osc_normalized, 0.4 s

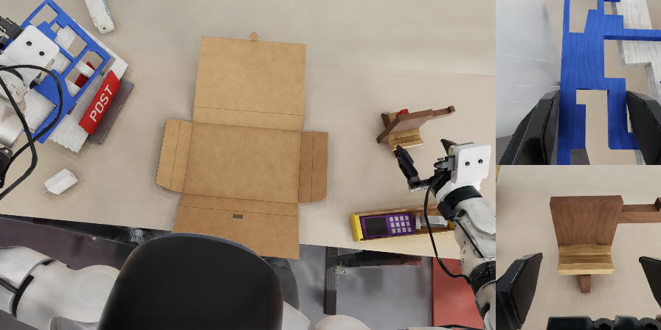R 350 -288 94, 83 35 -43, 38 -92 0, 79. L 361 433 163, 74 42 -52, -22 -58 -78, 49. Camera 83 -21 684, 29 6 -96, 19 -98 0

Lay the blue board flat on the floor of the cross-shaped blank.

[0.000, 0.000, 0.000, 0.000, 0.000, 0.000, -1.00, -0.028, -0.253, 0.182, -0.037, 0.041, -0.053, 0.19]
